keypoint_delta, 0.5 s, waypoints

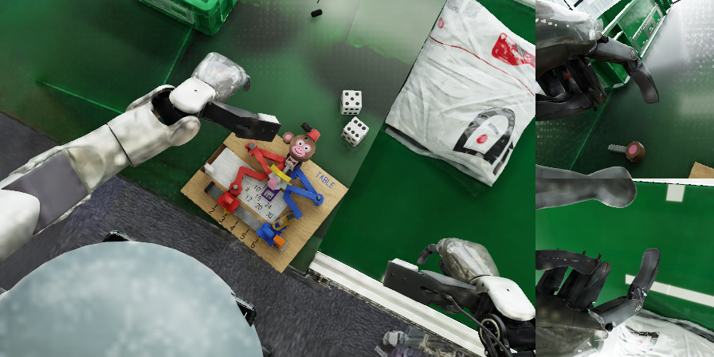R 276 1014 107, -28 95 -15, 7 18 98, 37, tips 93 96 104, 39 148 135, 15 103 70, -4 109 76, -20 104 68. L -64 1068 463, 0 100 7, -47 6 -88, 53, tips 98 -97 97, 41 -159 135, 15 -102 70, -3 -112 70, -17 -107 70. Camera 1157, 0 96 27, 100 0 0

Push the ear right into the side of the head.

R500500500500499496500501504t500500500i500499500m500500500 L425545564565487456511507463t500500500i500499500m500500500
